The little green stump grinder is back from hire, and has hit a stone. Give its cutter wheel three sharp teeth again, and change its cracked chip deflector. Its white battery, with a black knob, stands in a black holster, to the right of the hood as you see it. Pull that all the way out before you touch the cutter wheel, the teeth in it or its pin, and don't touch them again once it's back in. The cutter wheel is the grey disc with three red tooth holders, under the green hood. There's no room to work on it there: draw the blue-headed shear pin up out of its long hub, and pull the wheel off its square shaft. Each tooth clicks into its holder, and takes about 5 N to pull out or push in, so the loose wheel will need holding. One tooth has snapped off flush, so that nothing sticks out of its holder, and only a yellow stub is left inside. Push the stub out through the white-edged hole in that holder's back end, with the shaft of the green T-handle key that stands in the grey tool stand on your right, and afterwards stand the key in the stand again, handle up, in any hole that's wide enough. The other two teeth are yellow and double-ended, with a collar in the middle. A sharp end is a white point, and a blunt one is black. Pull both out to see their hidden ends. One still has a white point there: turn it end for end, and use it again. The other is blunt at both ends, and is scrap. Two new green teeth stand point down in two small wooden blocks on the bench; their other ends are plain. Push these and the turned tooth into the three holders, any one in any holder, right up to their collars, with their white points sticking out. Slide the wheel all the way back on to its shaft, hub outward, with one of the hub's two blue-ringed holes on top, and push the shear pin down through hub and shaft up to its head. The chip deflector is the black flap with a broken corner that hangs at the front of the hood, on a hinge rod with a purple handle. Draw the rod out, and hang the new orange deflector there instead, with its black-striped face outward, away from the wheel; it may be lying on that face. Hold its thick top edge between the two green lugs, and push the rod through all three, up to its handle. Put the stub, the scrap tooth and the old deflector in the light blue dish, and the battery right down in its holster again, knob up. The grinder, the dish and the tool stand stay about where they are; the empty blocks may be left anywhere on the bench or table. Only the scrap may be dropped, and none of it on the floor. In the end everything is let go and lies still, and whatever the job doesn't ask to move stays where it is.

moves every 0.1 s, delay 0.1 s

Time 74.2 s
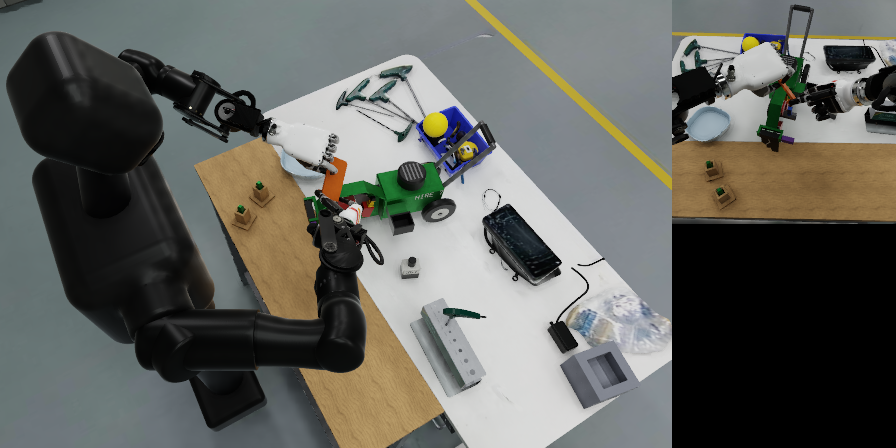C560 R495755413459514590569569520065e500694308 L496747423548583472570445454004e389716471

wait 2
R504498491
R507497484
R510498482
R506500489
R505500491
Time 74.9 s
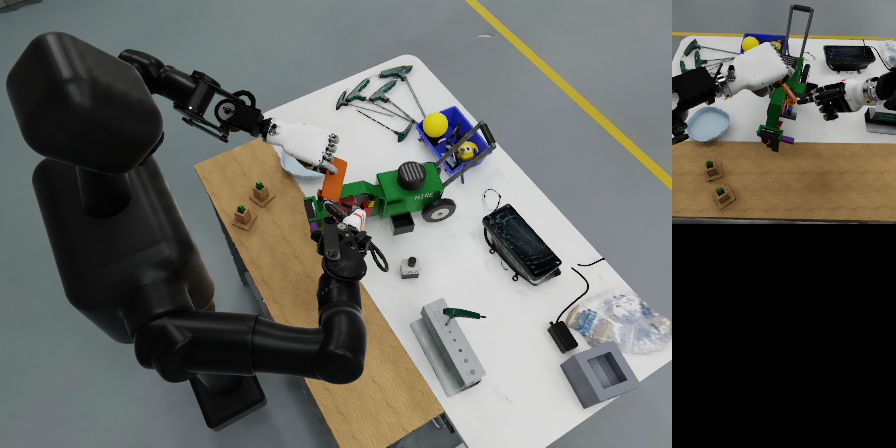C560 R497754408459514590569569521065e500693304 L496747423548583472570445454004e389716471

R504500491
R505500490
R503500491
R503500492
R504501492e499492496
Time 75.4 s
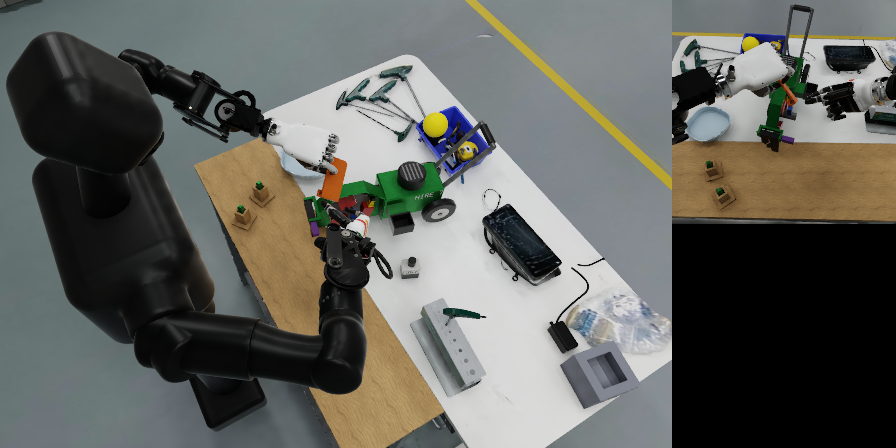C560 R498753404459514590569569521065e500691300 L496747423548583472570445454004e389716471

R504501492e499492496
R504499495
R502499498
hold
hold
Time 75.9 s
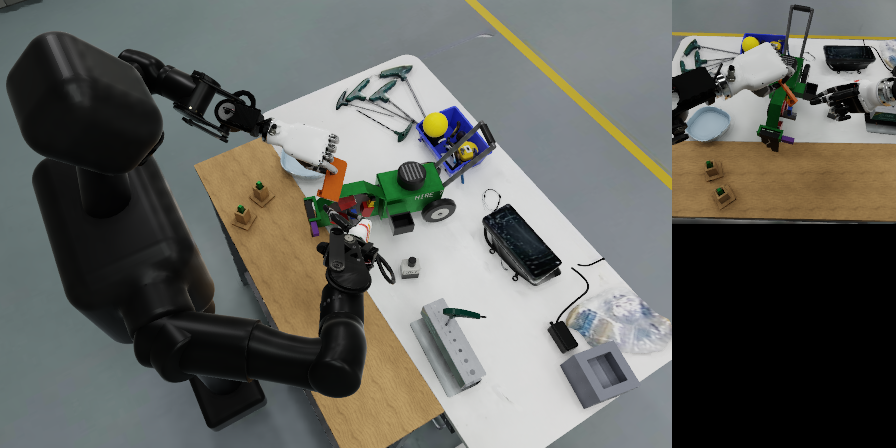C560 R500753402459514590569569520065e499690299 L496747423548583472570445454004e388715471

hold
L488508500499498504500
L475517501497496509500
L469522501496495511500
L471524504496494511500
L472527504496495512500
L473527505496495512500e488494502
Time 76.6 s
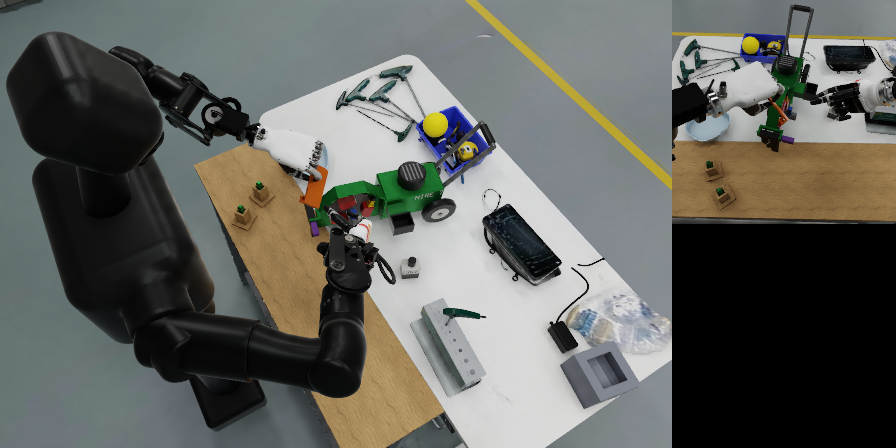C560 R500753402459514590569569520065e499690299 L484755423537588470581454463004e382715471

L476528506496495511500e490495502
L479527507496495510500
L479529507496495511500
L480531508495495511500
L482532508495495511500
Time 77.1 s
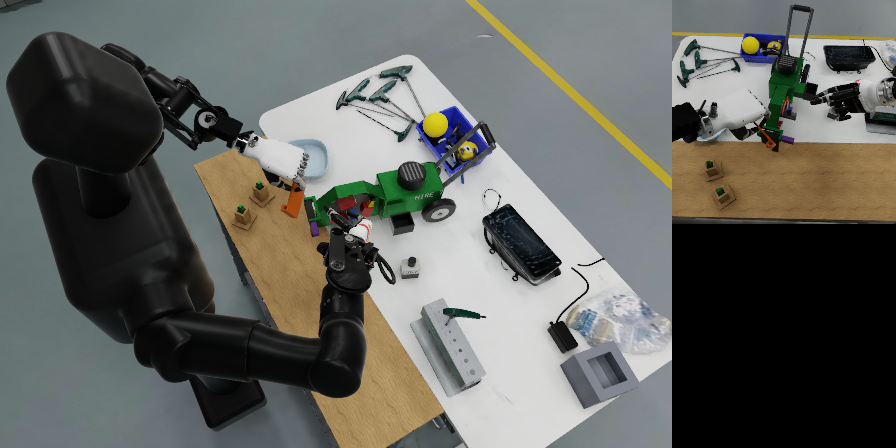C560 R500753402459514590569569520065e499690299 L472770426521592466591469473004e377714472

L482533508495495511500
L490520504497497507500
L492521504496497507500
L490527505495497509500
L487534507494496510500
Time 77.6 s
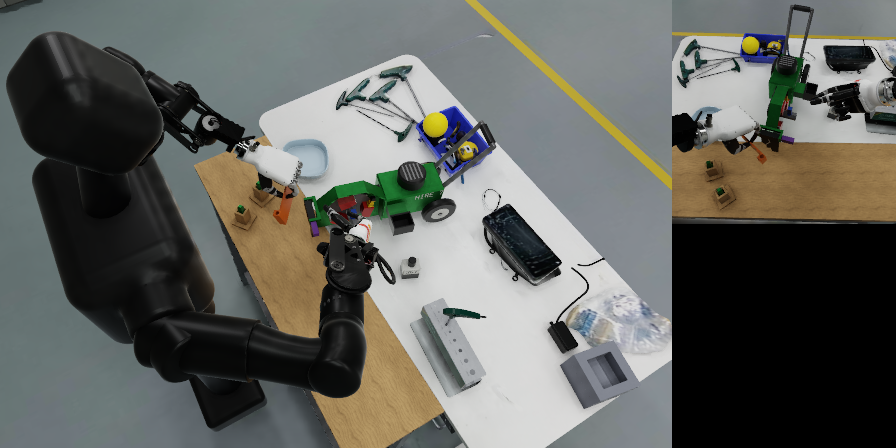C560 R500753402459514590569569520065e499690299 L466783430509591460597482481004e376716471

L493520503496497506500
L494522504496497506500
L493529506495496508500
L491536508494496510500
L495521503496498506500
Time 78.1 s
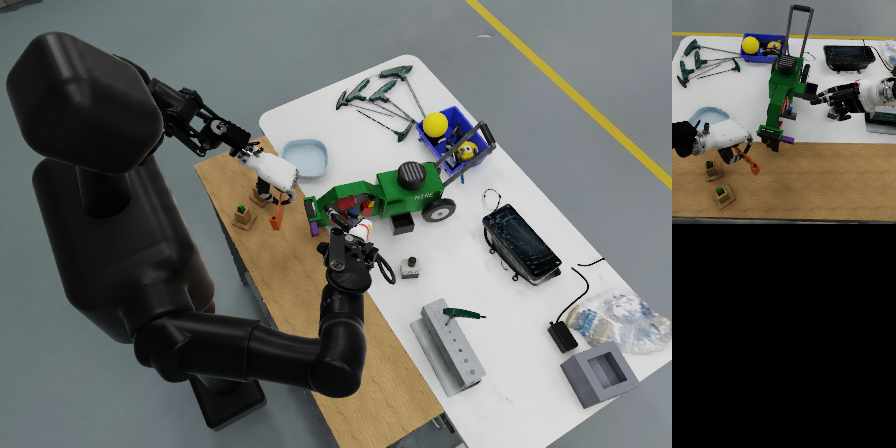C560 R500753402459514590569569520065e499690299 L461797434499588453599495489004e377719469

L498515500498499503500
L499516499498499502500
L499519499e502514493
L500517498e501513492
L499512496
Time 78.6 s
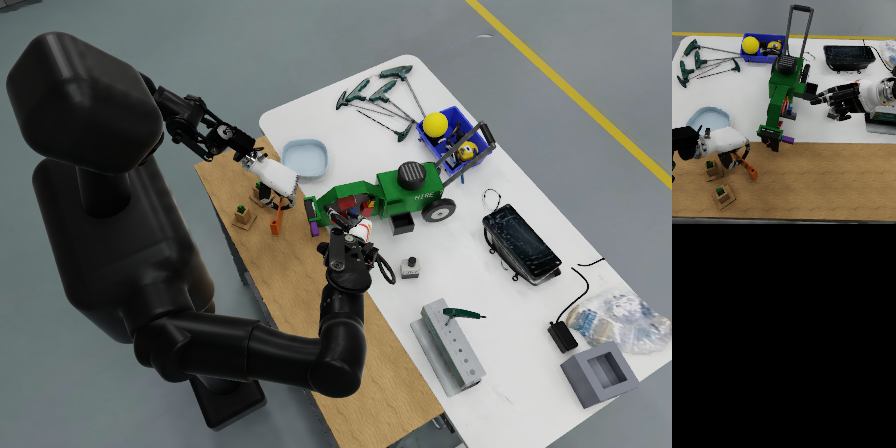C560 R500753402459514590569569520065e499690299 L461806435496587451600499491004e379724467

L499508496
L500504497
L499502498
L499502499500500500522
L499502498500500500522
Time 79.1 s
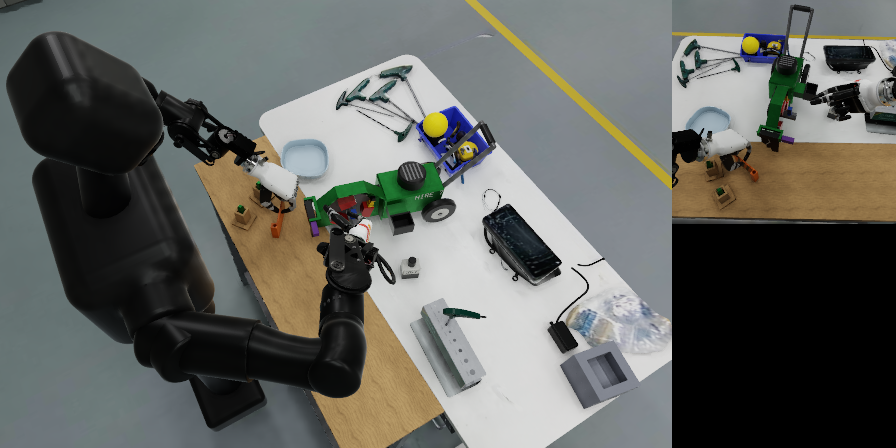C560 R500753402459514590569569520065e499690299 L461808435497587450600499491006e380726466

L499502498500500501513
hold
hold
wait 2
L500490501
L500480502
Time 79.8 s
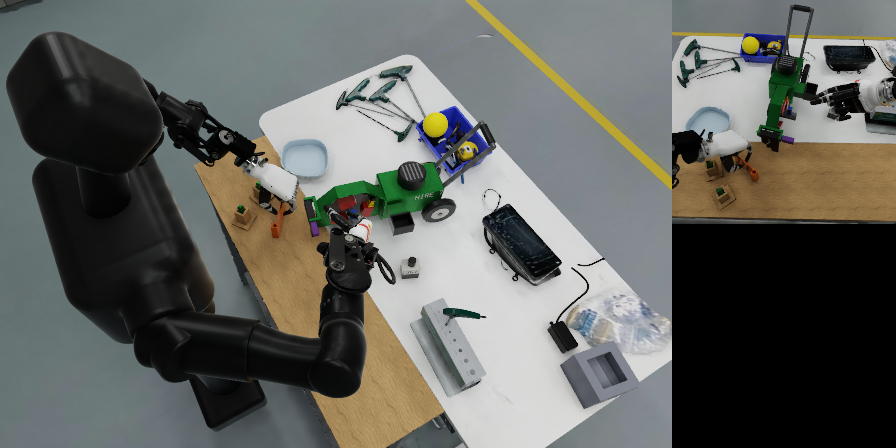C560 R500753402459514590569569520065e499690299 L460808434496586450600500491016e379726466

L501474505
L500474505
L500485504
L500495503
L500500502
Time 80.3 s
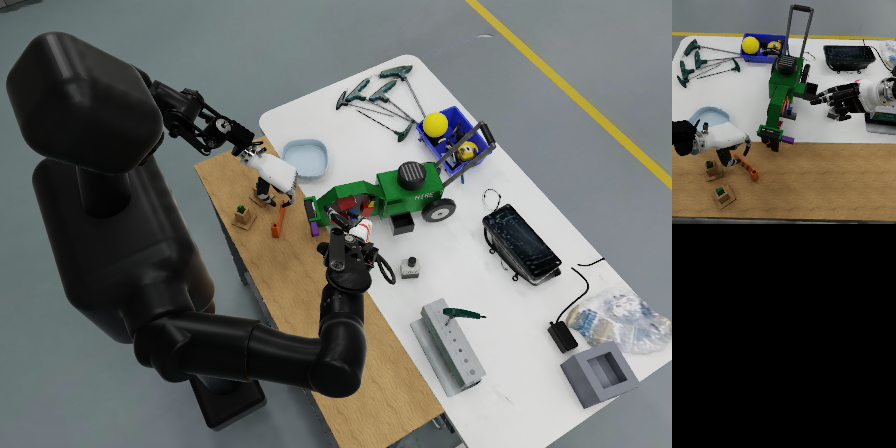C560 R500753402459514590569569520065e499690299 L460799434496586450600499491016e377721469

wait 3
L499496494494495501505
L497493487488490503505
L495493485487488505500
L495494485487488505500
L497493486487488505505
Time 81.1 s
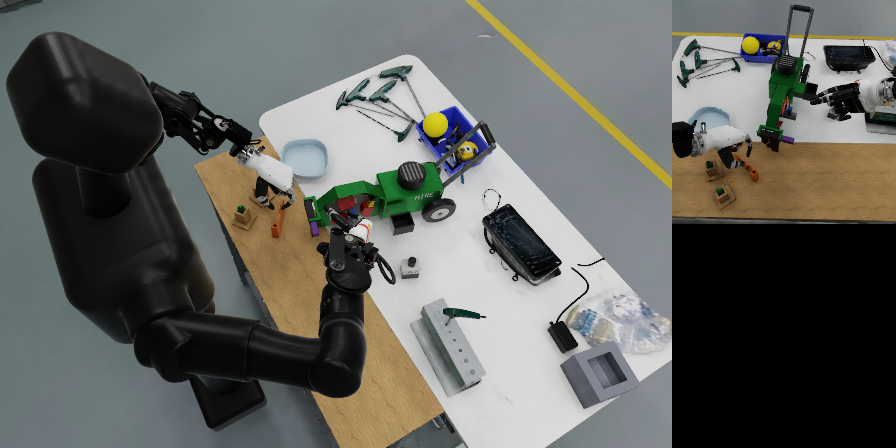C560 R500753402459514590569569520066e499690299 L460795429501576435600505507018e375722468

L497494487486487505505
L499494488487487505500
L499495489487488506500
L501494490487488506505
L501494491487488506505
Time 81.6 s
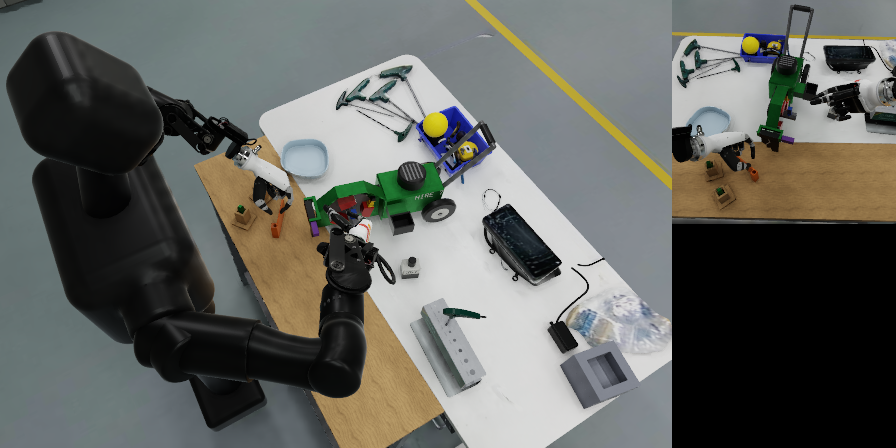C560 R500753402459514590569569520066e499690299 L460792425511561421595517526020e372724466

L501495491487488506500
L501496493487487506500
L502496494488487506500
L502496494488487507500
L503496495488488507506
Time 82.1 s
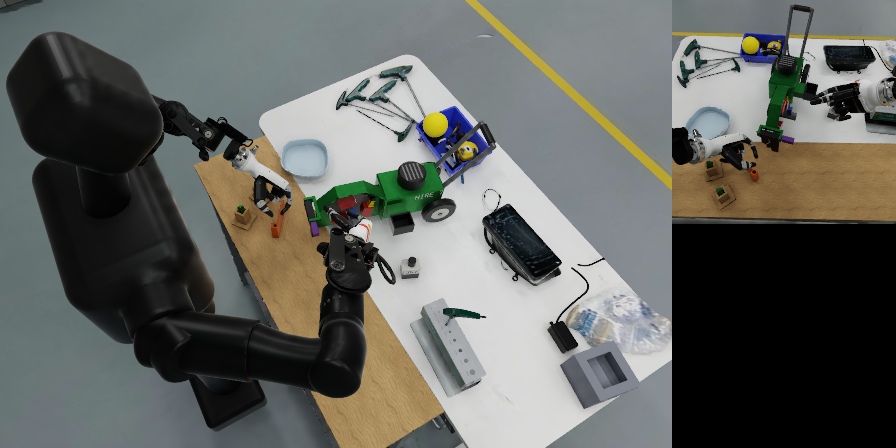C560 R500753402459514590569569520066e499690299 L461789422524544413584535541021e371727465

L503497496488488507506
L503498497488487507500
L503499497488487508500
L503500497488488508505
L504500498488488508500
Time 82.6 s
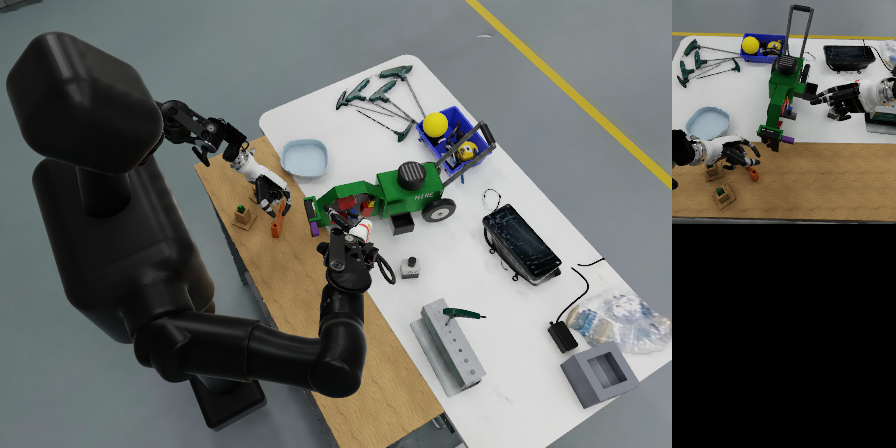C560 R500753402459514590569569520066e499690299 L463787420540529413567556549024e370729463

L504500498488487508500e506497504
L504500498488487508500e508494506
L507498504490488508500
L506500503490488509500
L506500500489488509500
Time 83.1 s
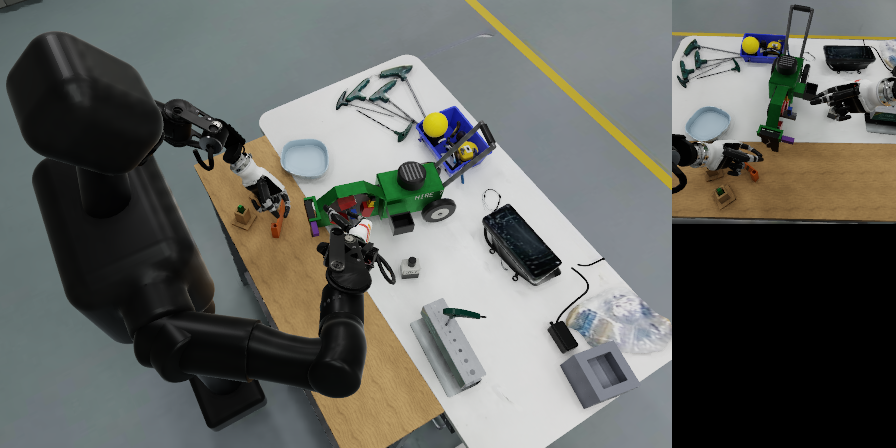C560 R500753402459514590569569520066e499690299 L465787420557517420543577547025e373729463

L506500499488489509500e509495504
L505501499488489509506e511493507
L509499505491488508506
L507500502490488509500
L506500498489489509500
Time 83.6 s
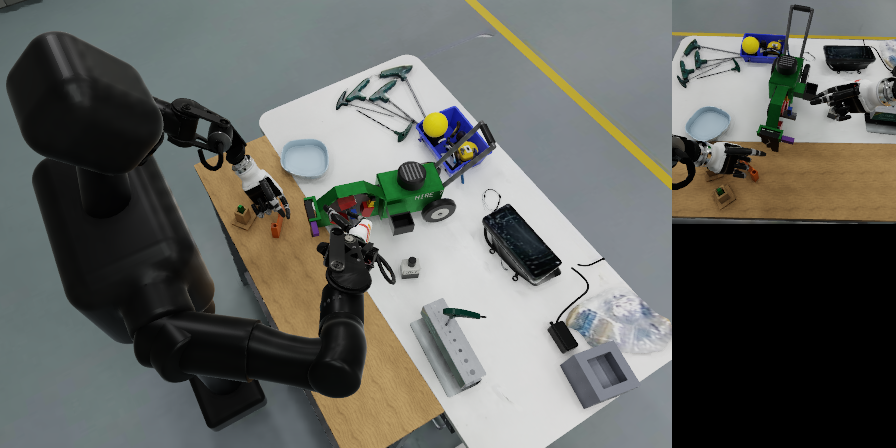C560 R500753402459514590569569520066e499690299 L467788420570513429521590537028e376729464

L506500498488489510500e511495504
L507500498488489510500e513493506
L511497505491489508500
L510498502490489509500
L508499498489490509500
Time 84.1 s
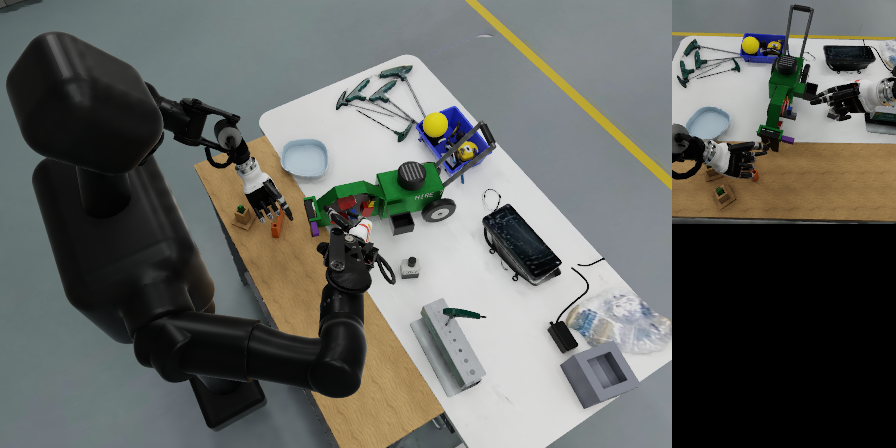C560 R500753402459514590569569520066e499690299 L470787419581513442498598519028e380728464

L508499499491492508500
L506500499493494506500
L507498500493493505500
L506498499492493506500e509494503
L507499499492493507500e511493504
